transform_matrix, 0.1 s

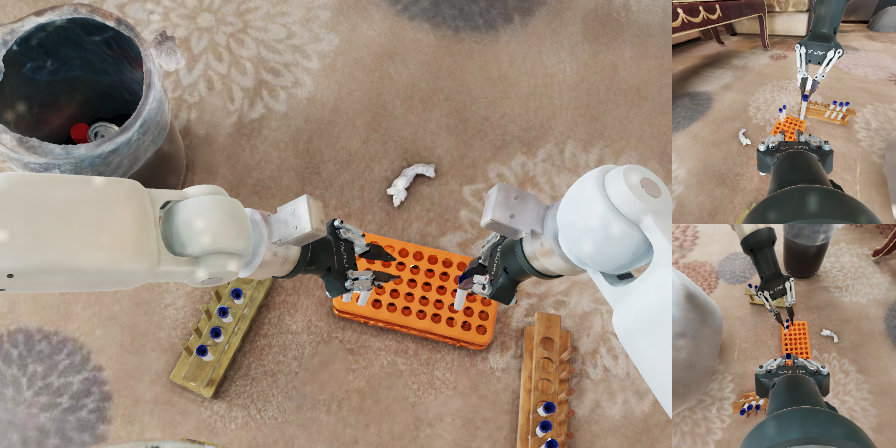R 446 -65 236, 0 34 -94, 100 1 1, 14. L 446 27 204, 33 -63 -71, -89 -46 -1, 25. Camera 87 -15 1212, 36 12 -92, 31 -95 0
right matrix: -0.009 1.000 0.004 0.446 0.942 0.007 0.336 -0.065 0.336 0.007 -0.942 0.236; gripper: 0.014
left matrix: 0.315 -0.890 0.330 0.446 -0.633 -0.456 -0.625 0.027 0.707 -0.012 -0.707 0.204; gripper: 0.025

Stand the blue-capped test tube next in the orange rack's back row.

right matrix: 0.000 1.000 0.003 0.458 0.941 -0.001 0.339 -0.050 0.339 0.003 -0.941 0.236; gripper: 0.000
left matrix: 0.317 -0.889 0.331 0.454 -0.634 -0.458 -0.623 0.020 0.705 -0.013 -0.709 0.204; gripper: 0.026
